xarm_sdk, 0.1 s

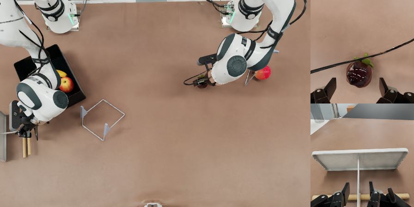R 640 -611 82, 18 -80 -58, -97 -23 1, 40. L 400 269 70, -30 -9 -95, -27 96 -1, 80. Camera 869 35 1044, -34 -1 -94, 0 100 -1
right.set_servo_cartesian([640.1, -610.8, 81.8, 179.3, -54.7, -76.2])
right.set_gripper_position(380)
left.set_servo_cartesian([400.4, 268.7, 70.3, -179.7, -18.3, -164.3])
left.set_gripper_position(762)

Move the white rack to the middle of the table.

right.set_servo_cartesian([649.0, -639.9, 57.5, 179.6, -54.6, -76.8])
right.set_gripper_position(381)
left.set_servo_cartesian([389.4, 265.7, 36.1, -180.0, -18.3, -164.4])
left.set_gripper_position(761)
